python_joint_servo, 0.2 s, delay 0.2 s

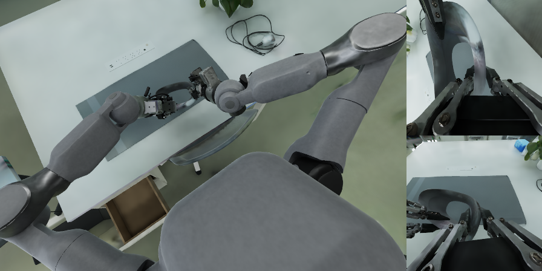R joints -117 -30 71 129 124 -4 50, 508 -196 165, 71 8 -70, 14 -99 3, 26. L joints 152 62 -109 -92 -27 10 41, 489 -102 109, 9 -60 -80, -78 46 -43, 25. Camera 96 19 915, 26 -17 -95, -56 -83 0
right.servo_j([-2.049, -0.524, 1.247, 2.249, 2.170, -0.074, 0.875])
right.gripper.move(0.026)
left.servo_j([2.652, 1.087, -1.905, -1.612, -0.472, 0.179, 0.723])
left.gripper.move(0.025)

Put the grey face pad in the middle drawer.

right.servo_j([-2.048, -0.524, 1.247, 2.249, 2.171, -0.076, 0.875])
right.gripper.move(0.048)
left.servo_j([2.653, 1.084, -1.904, -1.617, -0.471, 0.181, 0.720])
left.gripper.move(0.000)
